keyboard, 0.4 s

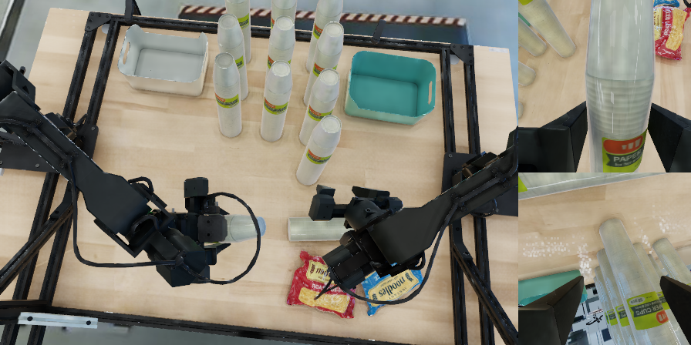R 167 753 209, -27 69 67, -95 -31 -5, 73. L -54 743 128, 61 78 14, 4 15 -99, 49. Camera 891, 1 95 31, 100 -1 0

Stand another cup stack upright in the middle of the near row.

R> d5 f25 s24 k20 e27 j10 L> d43 r35 w64 i5 q8 l22 x42
